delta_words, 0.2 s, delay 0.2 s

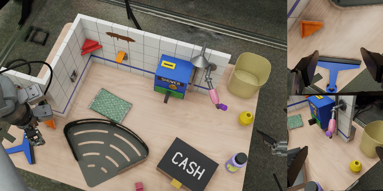R 329 742 280, -51 50 70, 81 0 59, 100. L -328 914 298, 0 100 0, 45 0 -89, 64. Camera 994, 0 90 43, 100 0 0

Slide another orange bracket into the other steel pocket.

R right 0 L right 2 down 2 away 4 tipaway 5 ccw 12 tipright 2 close 10
